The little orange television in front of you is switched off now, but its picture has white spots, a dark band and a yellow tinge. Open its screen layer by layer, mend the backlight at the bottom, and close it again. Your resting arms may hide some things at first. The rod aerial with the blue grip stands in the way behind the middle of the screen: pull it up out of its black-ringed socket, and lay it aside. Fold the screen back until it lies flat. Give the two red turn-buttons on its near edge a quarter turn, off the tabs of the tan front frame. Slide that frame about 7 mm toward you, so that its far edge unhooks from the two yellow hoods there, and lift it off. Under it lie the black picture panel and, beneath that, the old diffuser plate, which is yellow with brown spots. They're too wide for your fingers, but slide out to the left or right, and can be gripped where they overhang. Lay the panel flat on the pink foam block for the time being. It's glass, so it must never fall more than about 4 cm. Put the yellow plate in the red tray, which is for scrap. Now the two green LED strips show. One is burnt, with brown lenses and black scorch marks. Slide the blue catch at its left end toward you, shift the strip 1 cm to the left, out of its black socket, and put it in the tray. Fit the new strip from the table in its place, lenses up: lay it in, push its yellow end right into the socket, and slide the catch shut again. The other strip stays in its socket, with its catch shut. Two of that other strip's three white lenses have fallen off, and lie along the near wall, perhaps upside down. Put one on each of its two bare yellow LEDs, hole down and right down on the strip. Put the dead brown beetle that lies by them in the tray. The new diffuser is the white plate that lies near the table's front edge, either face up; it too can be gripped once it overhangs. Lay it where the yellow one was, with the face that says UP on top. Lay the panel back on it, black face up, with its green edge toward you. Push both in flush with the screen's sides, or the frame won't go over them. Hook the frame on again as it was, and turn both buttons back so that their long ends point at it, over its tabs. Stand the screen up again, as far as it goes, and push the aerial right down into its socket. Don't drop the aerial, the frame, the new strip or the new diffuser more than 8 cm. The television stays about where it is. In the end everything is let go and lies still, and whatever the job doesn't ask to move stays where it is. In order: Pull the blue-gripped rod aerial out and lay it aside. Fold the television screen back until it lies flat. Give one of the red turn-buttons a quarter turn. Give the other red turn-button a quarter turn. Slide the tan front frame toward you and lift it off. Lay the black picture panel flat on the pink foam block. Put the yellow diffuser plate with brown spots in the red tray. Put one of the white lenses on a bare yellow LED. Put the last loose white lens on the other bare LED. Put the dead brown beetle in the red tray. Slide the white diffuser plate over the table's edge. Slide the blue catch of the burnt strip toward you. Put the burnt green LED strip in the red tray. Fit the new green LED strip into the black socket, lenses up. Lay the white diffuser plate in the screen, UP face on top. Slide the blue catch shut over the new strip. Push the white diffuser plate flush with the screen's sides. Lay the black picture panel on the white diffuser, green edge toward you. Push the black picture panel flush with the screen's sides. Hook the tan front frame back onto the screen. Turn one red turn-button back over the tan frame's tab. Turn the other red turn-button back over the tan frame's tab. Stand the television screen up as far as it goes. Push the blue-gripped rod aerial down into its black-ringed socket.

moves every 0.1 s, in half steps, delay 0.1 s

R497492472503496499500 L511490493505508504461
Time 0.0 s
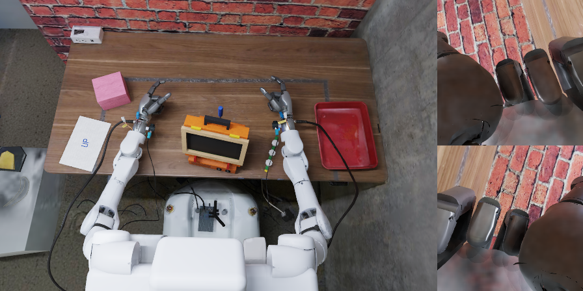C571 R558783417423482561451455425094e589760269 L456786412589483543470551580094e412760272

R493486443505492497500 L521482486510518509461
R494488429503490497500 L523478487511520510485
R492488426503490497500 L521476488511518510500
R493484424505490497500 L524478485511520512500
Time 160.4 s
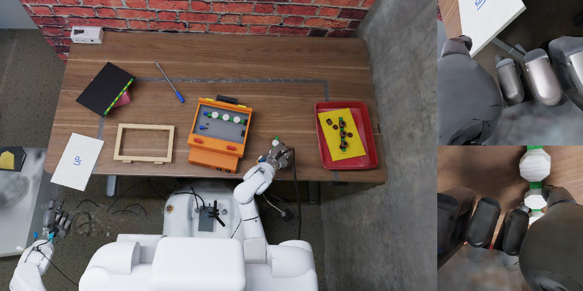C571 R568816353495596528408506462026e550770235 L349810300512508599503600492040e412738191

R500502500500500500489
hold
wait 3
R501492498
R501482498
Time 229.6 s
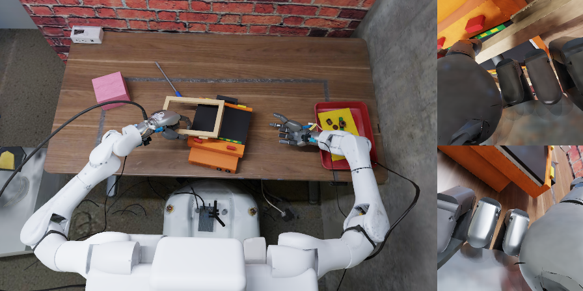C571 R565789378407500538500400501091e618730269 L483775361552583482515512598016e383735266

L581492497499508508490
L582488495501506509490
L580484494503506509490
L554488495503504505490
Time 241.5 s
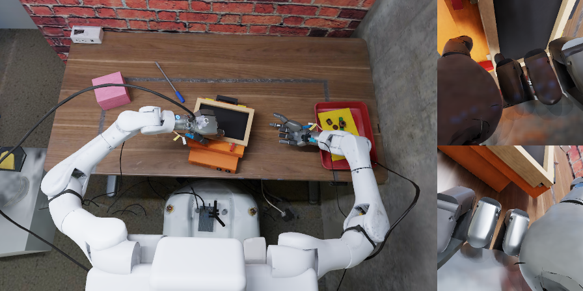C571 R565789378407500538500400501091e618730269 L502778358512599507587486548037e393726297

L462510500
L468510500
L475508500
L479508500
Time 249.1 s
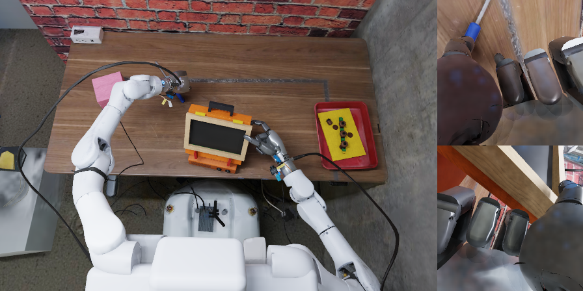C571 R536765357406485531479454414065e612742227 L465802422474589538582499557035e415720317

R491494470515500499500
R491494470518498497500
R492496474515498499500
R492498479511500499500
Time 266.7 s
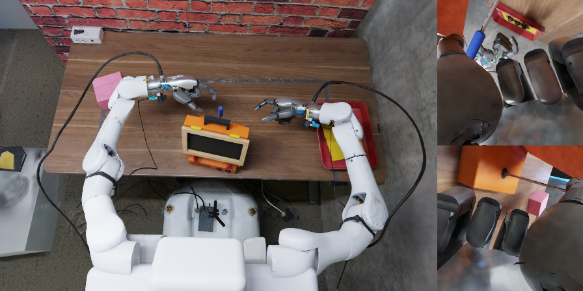C571 R550765373410524464513435425082e617727277 L497755382567546442565502576057e420729315

L489484513
L490484511
L489484513
L492484510
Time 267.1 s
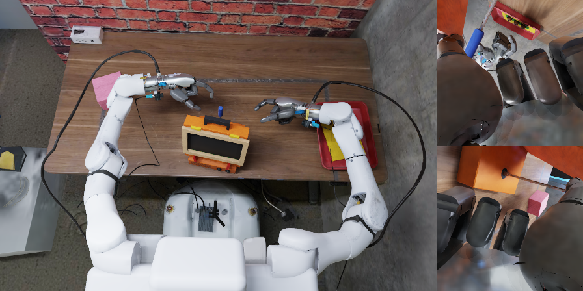C571 R550765373410524464513435425082e617727277 L495754383567546442565502576057e423727317

L499486508
L501488504
L501488504
L501488504
L501488504
L501488504
L501488503
L501488503
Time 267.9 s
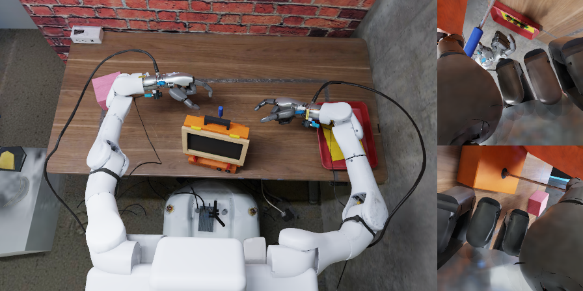C571 R550765373410524464513435425082e617727277 L494753384567546442565502576057e424726318

L501490504
L501492504
L501490503
L501488503
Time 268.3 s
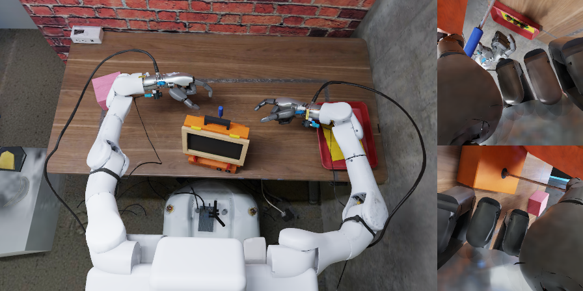C571 R550765373410524464513435425082e617727277 L494753384567546442565502576057e424726318

L499492504
L499494504
L501490503
L503488503
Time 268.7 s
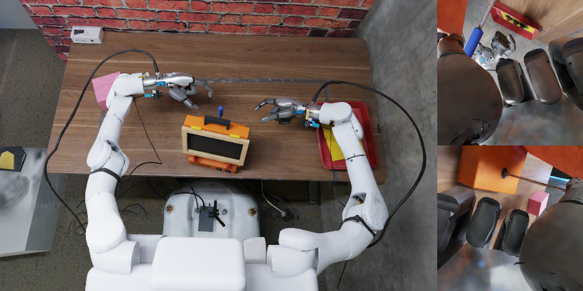C571 R550765373410524464513435425082e617727277 L494753384567546442565502576057e424726318

L501490503
L499494502
L499494502
L501492503
L501492503
L501492503
L499494502
L499494502
L499492502
L501492503
L501492503
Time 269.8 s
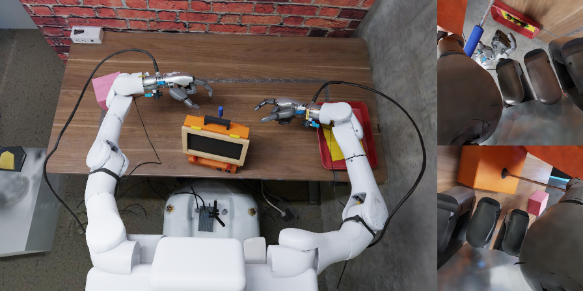C571 R550765373410524464513435425082e617727277 L494753384567546442565501576057e424726318

L501494504
L501494503
L501490503
L501488503
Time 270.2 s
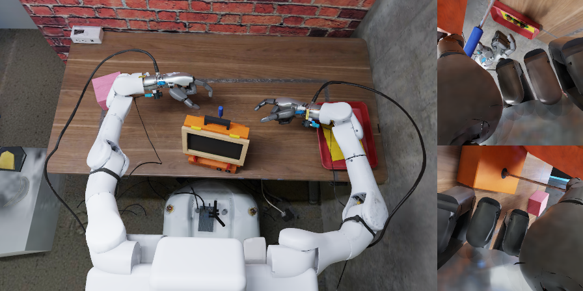C571 R550765373410524464513435425082e617727277 L494753384567546442565501576057e424726318

L499494504
L499494502
L501490503
L501490503
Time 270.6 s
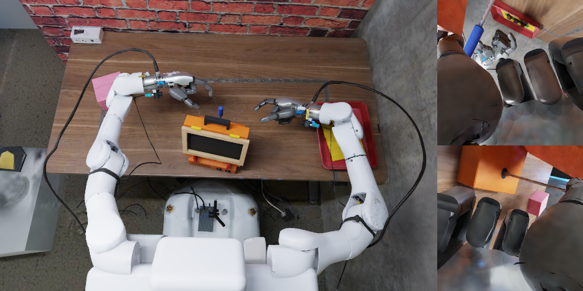C571 R550765373410524464513435425082e617727277 L494753384567546442565501576057e424726318

done
